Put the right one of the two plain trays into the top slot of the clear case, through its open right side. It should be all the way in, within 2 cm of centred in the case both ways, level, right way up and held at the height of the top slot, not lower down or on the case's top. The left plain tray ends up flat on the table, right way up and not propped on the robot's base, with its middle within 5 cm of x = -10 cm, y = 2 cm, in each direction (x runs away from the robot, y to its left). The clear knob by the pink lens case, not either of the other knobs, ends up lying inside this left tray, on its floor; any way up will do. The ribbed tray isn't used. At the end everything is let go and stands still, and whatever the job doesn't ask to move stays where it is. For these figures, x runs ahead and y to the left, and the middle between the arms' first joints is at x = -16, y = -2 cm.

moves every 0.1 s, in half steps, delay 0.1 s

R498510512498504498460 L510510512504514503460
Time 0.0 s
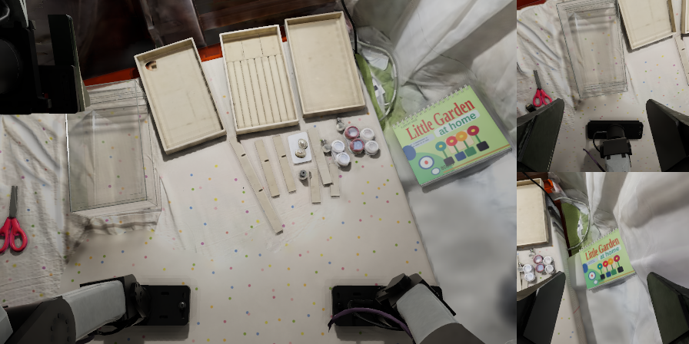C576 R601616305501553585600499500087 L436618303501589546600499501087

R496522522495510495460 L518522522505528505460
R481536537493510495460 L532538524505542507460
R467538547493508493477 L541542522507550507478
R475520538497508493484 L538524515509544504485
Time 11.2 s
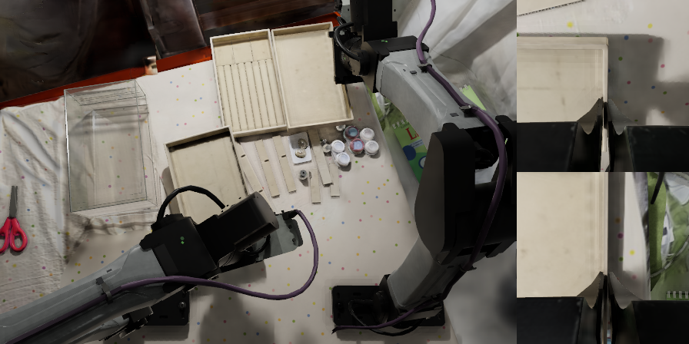C576 R541684348493583555599499514004 L490682253529595508527500404004

R462456475507506505497 L503508419502488502497
R462456477507506505497 L503508419502490500497
R460454483507508505497 L506508422502490498497
R458454484509508504497 L508506424502492498497
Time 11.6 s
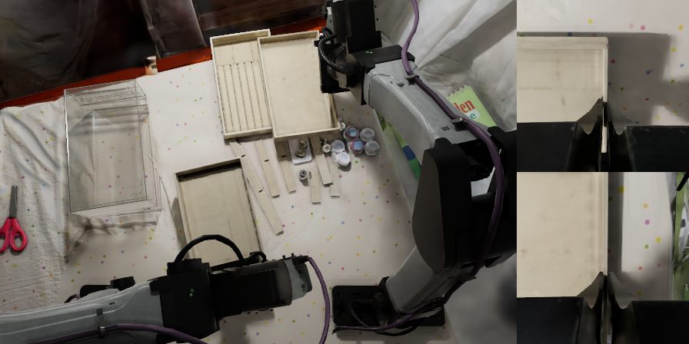C576 R534683343492584554599501514004 L493682238529595507523500403004

R459456482508508503497 L511506427503492496497
R472460485508508503497 L509506451502490498497
R470458486508508503497 L517510452501492496497
R465460481508508503497 L526512444501496492497
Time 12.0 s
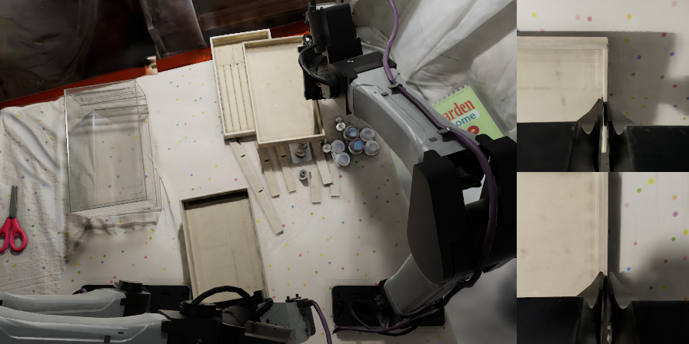C576 R527683339491584554599502513004 L493683227528596506521500402004

R457458478507506505497 L535510433500500490497
R442458471507506507497 L532520437501502492497
R437456468507508507497 L528526448501502494497
R451458477507510505497 L525522464501502494497
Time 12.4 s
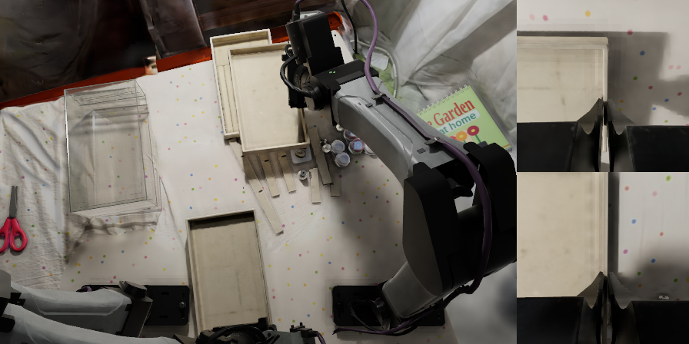C576 R518682334489583554599504514004 L494688217527596505515501401004

R447458476508508510497 L520518481501500494497
R443460477508508514497 L513518494503498494497
R435458478509508516497 L506522499
R423458478510506524497 L500520502
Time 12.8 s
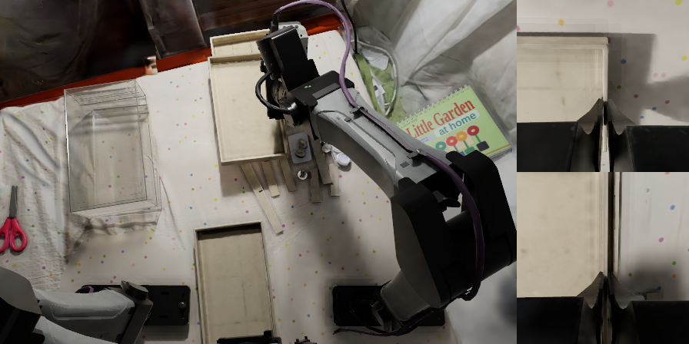C576 R509682329487584553599507514004 L496690214528596504514500401004

R420460479510504532497 L497516506
R422460484510504536497 L497512508
R417464485511504541497 L499510508
R417464485511504543497 L497510508
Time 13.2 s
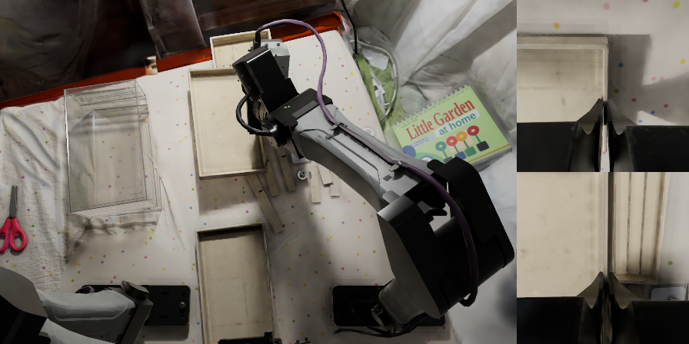C576 R500684322481583552598514513004 L496691213528596504514500401004

R426466484509502540497 L496510509
R433470488506500532497 L495508507
R443478490506498521497 L497506506
R449484489503498515497
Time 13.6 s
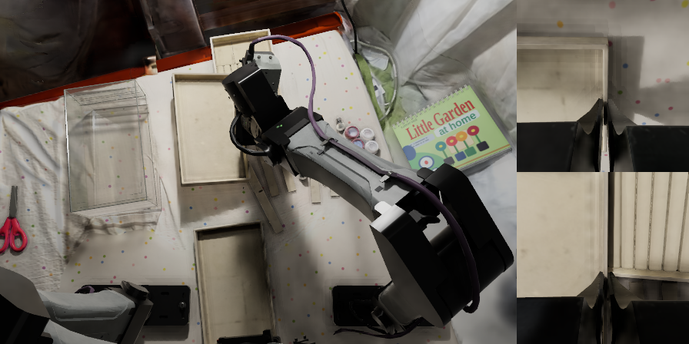C576 R492685318472580553596525512004 L495692214528596506514502401004

R462484495504500511497
R467488500503500509497
R471490505505500507497
R468490506503500507497
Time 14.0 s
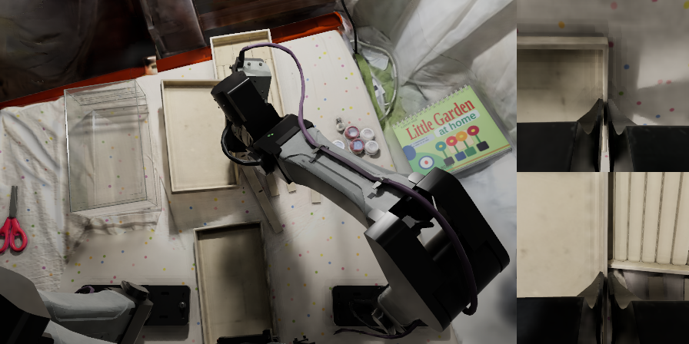C576 R488685315469580552595528513004 L496692214529596506515502401004

R466492508503500507497
R466494508503500505497
R464494508
R468494508
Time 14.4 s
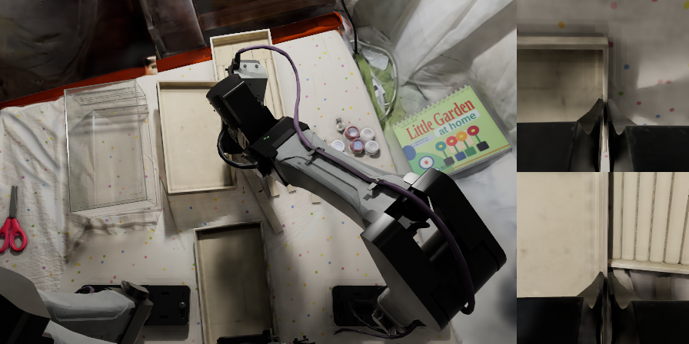C576 R485685315469579553595528514004 L496692214529596506515502401004

R474494509
R478494508
R478494508
R478494508
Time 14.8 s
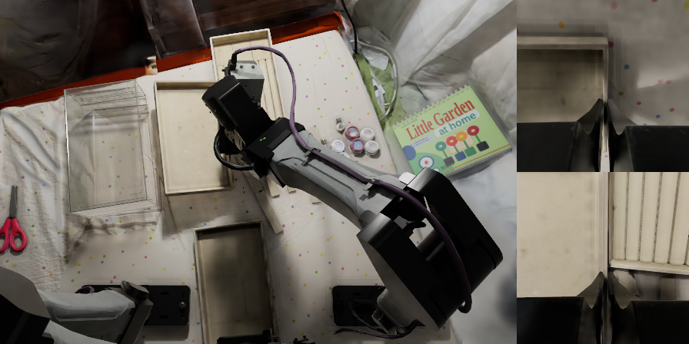C576 R485685315469579553595528514004 L496692214529596506515502401004

R482494507
R490488508
R491474515505500507497
R494474513505500507497
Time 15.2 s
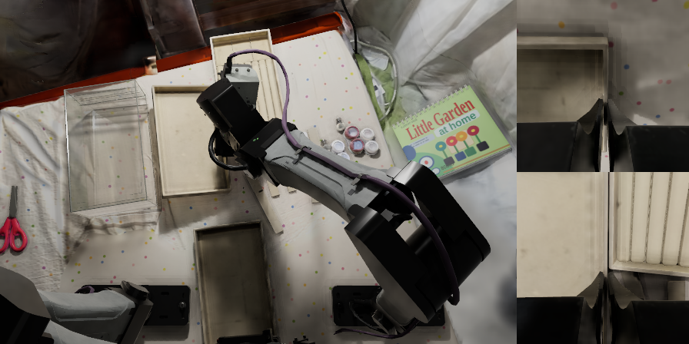C576 R483688314469580552595528514004 L496692214529596506515502401004

R496480509503500505497
R501484506
R501484506
R501486504
R499488504
R499488504
R499488504
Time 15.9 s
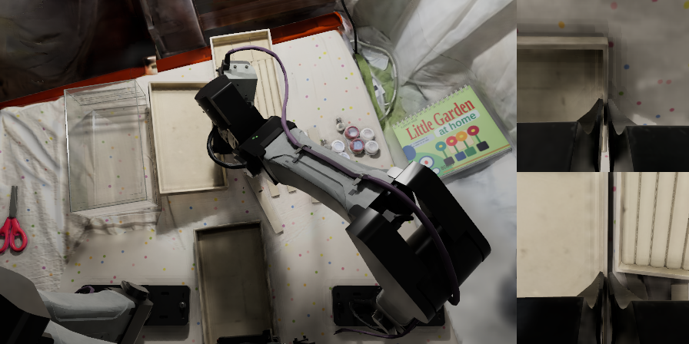C576 R482686315468579552595529514004 L496692214529596506515502401004

R502492502
R502496502
hold
R504504501
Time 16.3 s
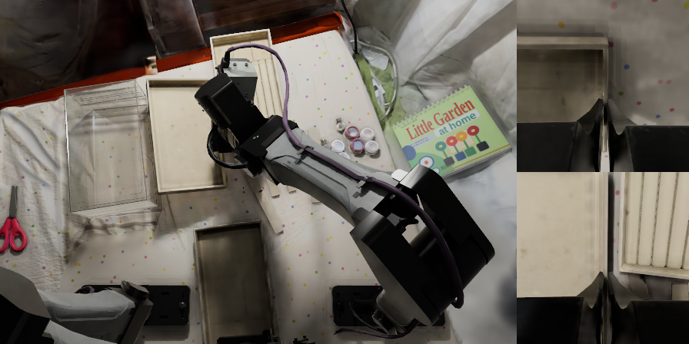C576 R481684316467578553594530515004 L496692214529596506515502401004

R504504501
R502504498
R500504498
R500504498
R500504498
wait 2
L500500500500500502523
L500500500500500502523
L500498498500502502518
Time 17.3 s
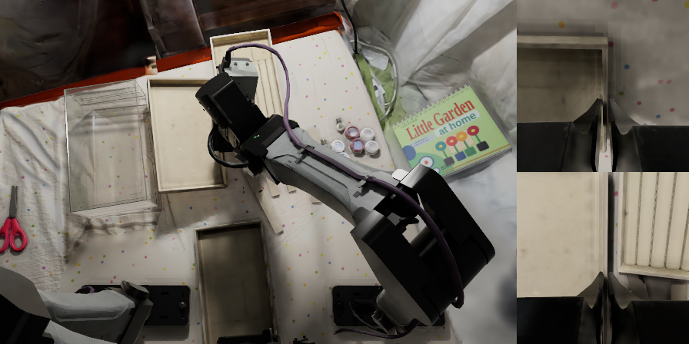C576 R482684316467578553594530514004 L495692214528596506515502401017

L500496498
L502496498
L503496496
L503496496
L494498499499502504500
L485498505503500507500
L478472510504500511500
L471444513506500513500
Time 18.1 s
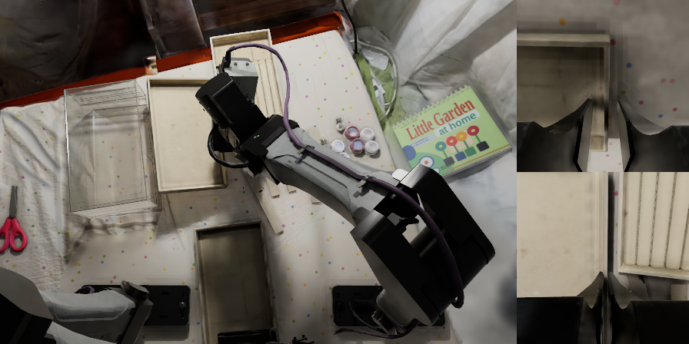C576 R482684316467578553594530514004 L494693215527596507515503401026

L476418522506492503500
L480404531505484495500
L471424546510470488500
L465446557515456486500
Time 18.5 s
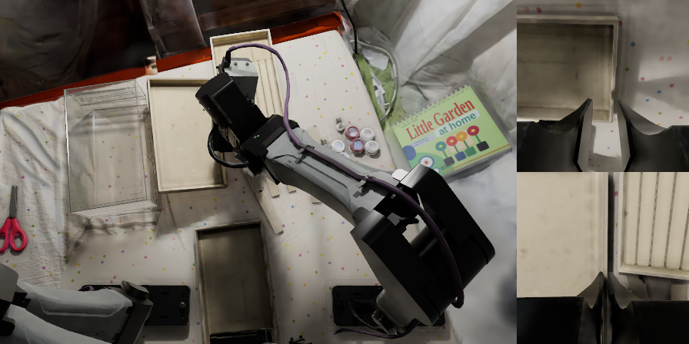C576 R482684316467578553594530514004 L492680217528596509518504402026

L451462566519450487500
L442466575519446487500
L447476566518456491500
L442480571518454491500
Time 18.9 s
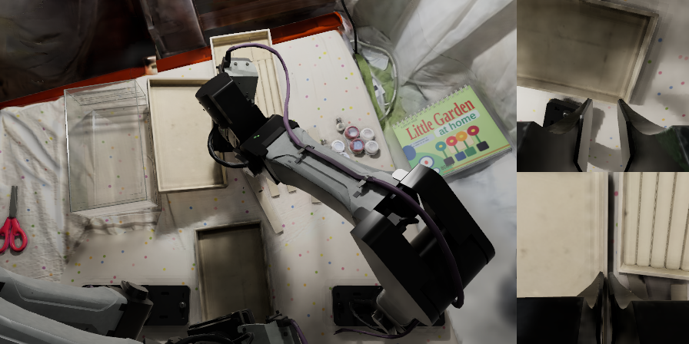C576 R482684316467578553594530514004 L487675224532593518536506407026

L437478576520454491500
L450484562518462493500
L447480566518462493500
L442480571518458491500
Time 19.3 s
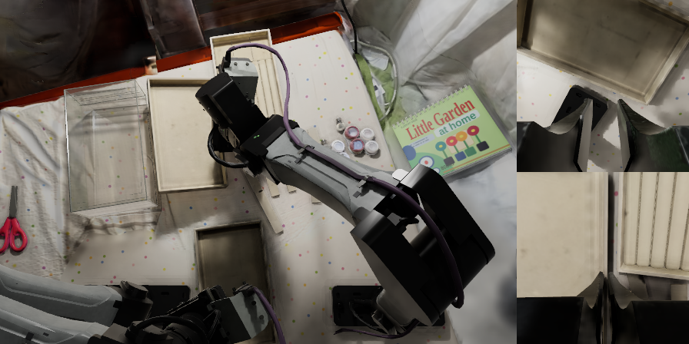C576 R482684316467578553594530514004 L481671231534590529552508415026

L435474580520454489500
L432470581521454486500
L433470577520458489500
L438470574520462491500
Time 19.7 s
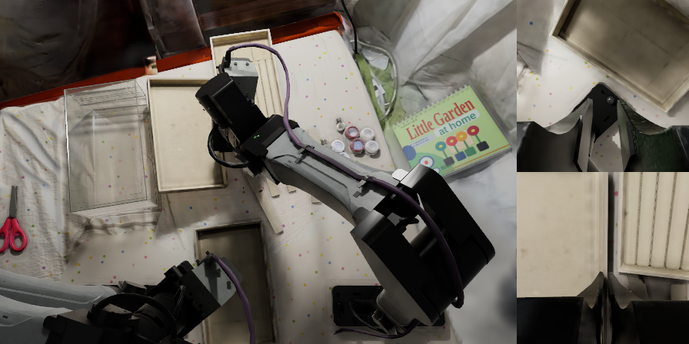C576 R482684316467578553594530514004 L472667242533585541570508429026

L451466566514474488500
L465462561513484484500
L481456558514502480500
L501454549515518474500
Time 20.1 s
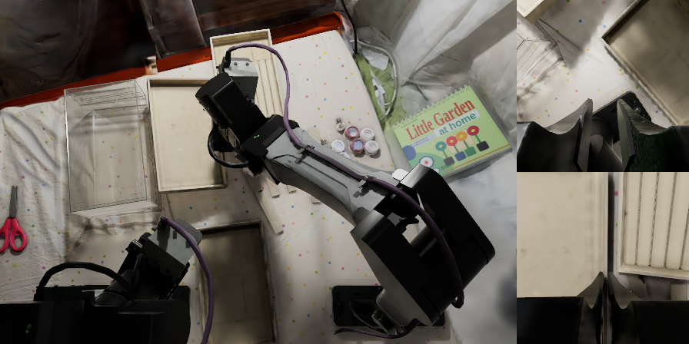C576 R482684316467578553594530514004 L463664253527581552585506447026

L510448557527528472500
L516442568541540475500
L527446562546550482500
L519450564547556488500
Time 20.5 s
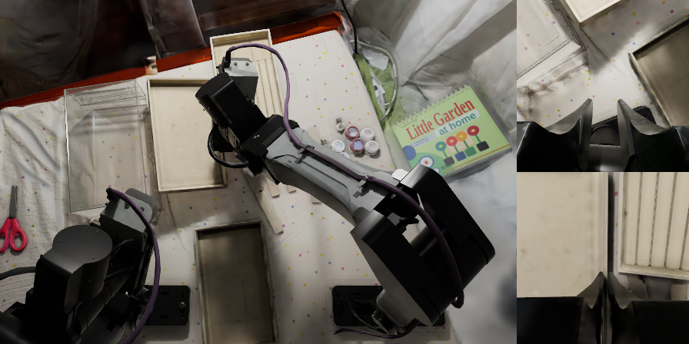C576 R482684316467578553594530514004 L456660261525575561593501462026

L506456566546554494500
L485460570543540498500
L498464555539542499500
L489468551535536500500
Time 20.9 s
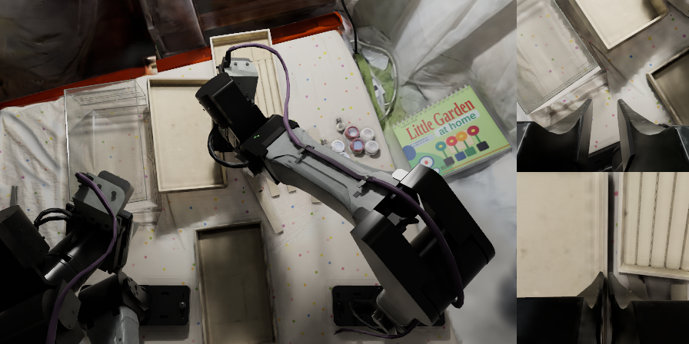C576 R482684316467578553594530514004 L450658269530568567590503457026

L469474549528524501500
L448480553522512500500
L457478545522510502500
L452474552524512502500
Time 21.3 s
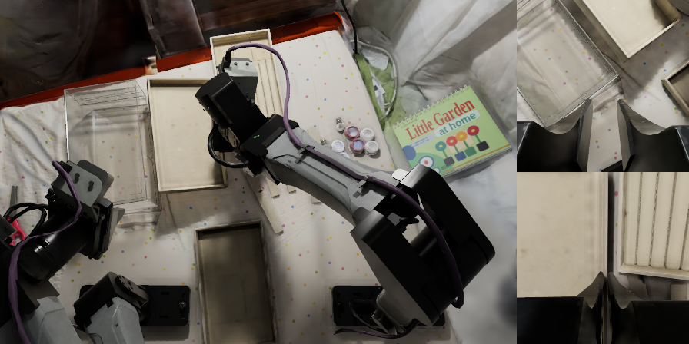C576 R482684316467578553594530514004 L444659275535565567588502452026

L443474559526512503500
L427478566524510500500
L441478558524510502500
L440476560528512503500
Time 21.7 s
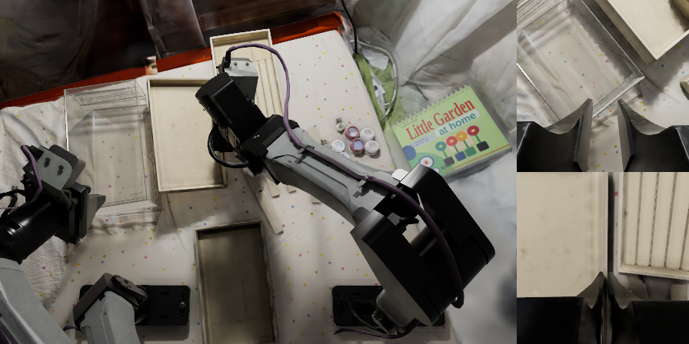C576 R482684316467578553594530514004 L435660280539563567587498451026

L436474563528514501500
L427476568527516497500
L441478558525514496500
L443480557527514497500
